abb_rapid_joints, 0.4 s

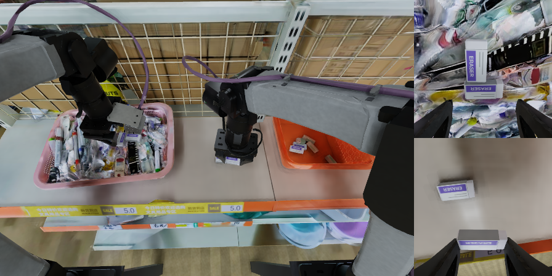R joints 37 119 93 -70 -5 49, 282 -76 72, -14 0 -99, -20 -98 3, 41. L joints -11 108 91 -73 0 83, 345 242 126, -1 1 -100, -100 8 1, 60. Camera 56 2 554, 53 -1 -85, -2 -100 0
T_ROB_R: MoveAbsJ [37.4,118.7,92.6,-70.3,-4.9,49.0], vmax, fine, tool0;
T_ROB_R: g_MoveTo 41.1;
T_ROB_L: MoveAbsJ [-11.2,108.5,90.7,-73.2,-0.1,83.3], vmax, fine, tool0;
T_ROB_L: g_MoveTo 59.5;

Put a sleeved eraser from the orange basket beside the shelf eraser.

T_ROB_R: MoveAbsJ [38.6,122.1,93.4,-67.9,-6.6,46.5], vmax, fine, tool0;
T_ROB_R: g_MoveTo 31.3;
T_ROB_L: g_MoveTo 60.1;
